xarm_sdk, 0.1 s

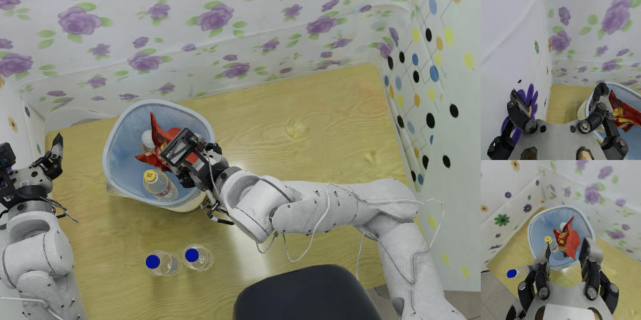R 474 89 405, 72 50 -48, 57 -82 0, 60. L 549 375 460, 96 7 -28, 8 -100 1, 120. Camera 197 38 1279, 25 -7 -97, -26 -96 0
right.set_servo_cartesian([473.7, 88.7, 404.6, 179.7, -61.3, 34.9])
right.set_gripper_position(424)
left.set_servo_cartesian([548.8, 375.2, 459.9, 178.8, -73.5, 5.7])
left.set_gripper_position(850)

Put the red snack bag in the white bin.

finish()
